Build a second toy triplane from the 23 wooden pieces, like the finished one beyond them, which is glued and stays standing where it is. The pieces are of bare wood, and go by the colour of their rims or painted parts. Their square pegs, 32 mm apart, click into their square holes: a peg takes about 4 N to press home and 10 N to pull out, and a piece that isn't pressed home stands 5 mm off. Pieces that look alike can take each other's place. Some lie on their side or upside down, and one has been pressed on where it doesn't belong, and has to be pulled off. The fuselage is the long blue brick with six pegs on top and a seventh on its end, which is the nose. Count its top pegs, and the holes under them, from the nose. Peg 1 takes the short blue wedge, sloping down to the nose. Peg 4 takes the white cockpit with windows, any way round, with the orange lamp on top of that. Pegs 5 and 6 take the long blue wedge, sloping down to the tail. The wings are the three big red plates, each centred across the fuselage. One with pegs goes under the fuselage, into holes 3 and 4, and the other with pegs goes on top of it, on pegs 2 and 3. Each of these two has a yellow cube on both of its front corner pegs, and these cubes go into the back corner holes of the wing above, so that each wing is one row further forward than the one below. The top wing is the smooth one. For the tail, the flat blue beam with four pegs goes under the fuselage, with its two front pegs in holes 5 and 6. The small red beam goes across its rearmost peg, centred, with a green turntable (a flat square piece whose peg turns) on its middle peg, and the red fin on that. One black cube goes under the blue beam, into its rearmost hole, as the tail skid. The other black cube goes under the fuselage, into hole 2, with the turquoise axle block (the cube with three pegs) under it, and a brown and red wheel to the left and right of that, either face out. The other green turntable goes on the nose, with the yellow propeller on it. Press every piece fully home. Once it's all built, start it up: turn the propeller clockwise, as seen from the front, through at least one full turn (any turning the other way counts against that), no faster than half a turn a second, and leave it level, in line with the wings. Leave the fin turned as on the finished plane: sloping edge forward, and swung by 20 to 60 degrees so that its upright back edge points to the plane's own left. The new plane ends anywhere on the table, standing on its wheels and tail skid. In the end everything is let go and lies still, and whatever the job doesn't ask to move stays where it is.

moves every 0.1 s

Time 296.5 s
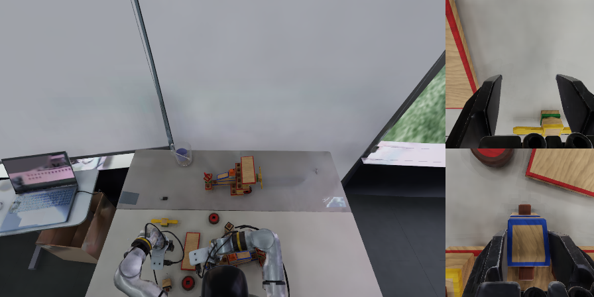C550 R483756315476597496477499597031e532691315 L436762331501599514400501505045e429690292

R501503499
R501503499
R501502499
R501502499
R501502499
R501502499
hold
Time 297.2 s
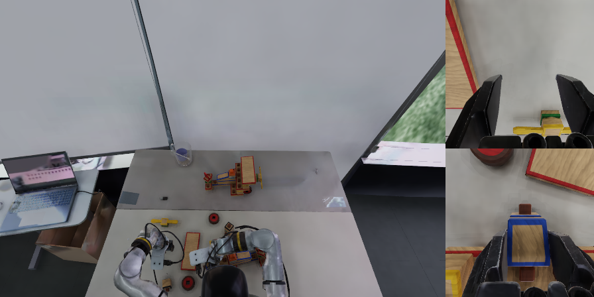C550 R483757315475597496477499597031e532692315 L436762331501599514400501505045e429690292

hold
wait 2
R502503500499501499490
R504507500499501498490
R506510500499501497490
R507511500500501496490
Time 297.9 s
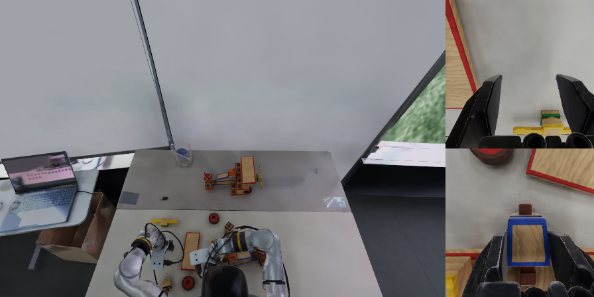C550 R483758315475597495478499598031e532693316 L436762331501599514400501505045e429690292

R507509501500501496490
R507507500500501497490
R506504500
R506504500
R506505501500501497490
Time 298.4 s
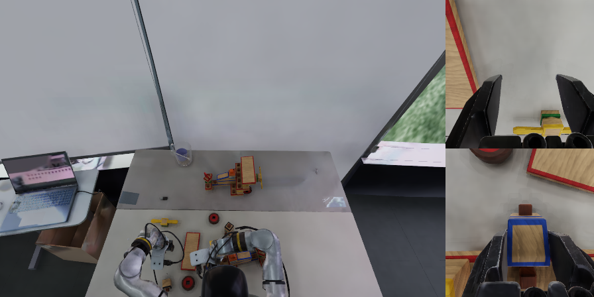C550 R484759315476597495478499598031e532693316 L436762331501599514400501505045e429690292

R502500501501500499490
R497496501501499501490
R498496501
R498497502
R499497501
R499497502
R498497502
R498497502
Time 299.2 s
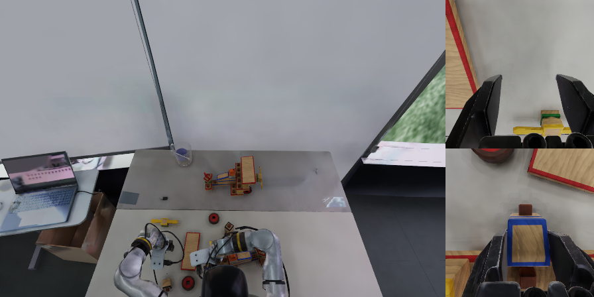C550 R484759314476597495477499597031e532693316 L436762331501599514400501505045e429690292

R499497502
R499498502
R499498502
R499498501
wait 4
R500501500
R500502501
R500502501500500500515
